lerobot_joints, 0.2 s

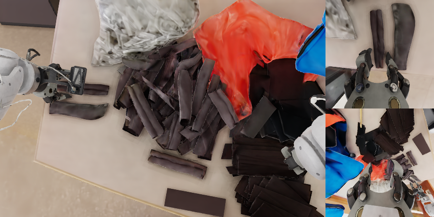R joints 76 -74 -79 -114 -134 2 -47, 381 -269 253, 10 -14 -99, -59 79 -17, 48. L joints -3 -60 52 -43 51 -37 29, 543 295 19, 18 -42 -89, -97 6 -23, 37. Camera 233 10 1123, 24 2 -97, 9 -100 0
{"right_j1.pos": 75.5, "right_j2.pos": -73.5, "right_j3.pos": -79.0, "right_j4.pos": -113.9, "right_j5.pos": -134.0, "right_j6.pos": 1.7, "right_j7.pos": -46.7, "right_grip.pos": 40, "left_j1.pos": -2.8, "left_j2.pos": -60.3, "left_j3.pos": 52.2, "left_j4.pos": -42.8, "left_j5.pos": 51.3, "left_j6.pos": -37.2, "left_j7.pos": 29.4, "left_grip.pos": 30}

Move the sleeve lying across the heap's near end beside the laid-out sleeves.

{"right_j1.pos": 75.5, "right_j2.pos": -73.5, "right_j3.pos": -79.0, "right_j4.pos": -113.9, "right_j5.pos": -134.1, "right_j6.pos": 1.7, "right_j7.pos": -46.7, "right_grip.pos": 40, "left_j1.pos": -5.8, "left_j2.pos": -58.5, "left_j3.pos": 52.3, "left_j4.pos": -46.4, "left_j5.pos": 51.5, "left_j6.pos": -38.0, "left_j7.pos": 28.2, "left_grip.pos": 31}
